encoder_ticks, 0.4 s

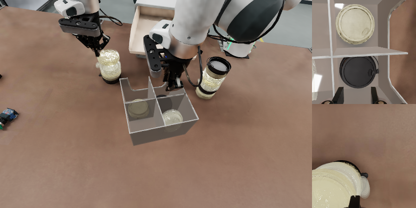R joints 10 -2 24 -140 1 138 32, 400 -260 149, 1 -1 -100, 3 -100 1, 2. L joints -34 42 -8 -70 -4 108 33, 548 49 171, -17 -8 -98, -93 -33 18, 38. Camera 932 5 567, -59 2 -81, -9 99 9
2157,2023,2325,457,2056,3622,2415,2,1662,2530,1957,1247,2008,3276,2423,38

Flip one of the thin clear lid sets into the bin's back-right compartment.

2170,1875,2218,442,2349,3588,2194,0,1643,2528,2010,1284,2118,3312,2400,0
